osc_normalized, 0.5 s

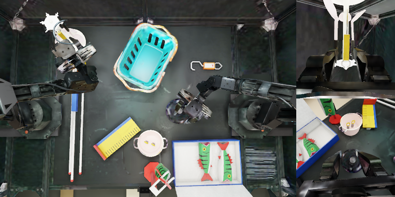R -5 -149 85, -60 46 -66, 63 78 -3, 46. L 278 304 157, 79 54 -31, -57 82 -1, 29. Camera -1 3 888, 9 -1 -100, 0 -100 1

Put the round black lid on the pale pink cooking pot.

[0.087, -0.028, -0.019, -0.048, -0.060, 0.004, -0.51, 0.000, 0.000, 0.000, 0.000, 0.000, 0.000, 0.01]
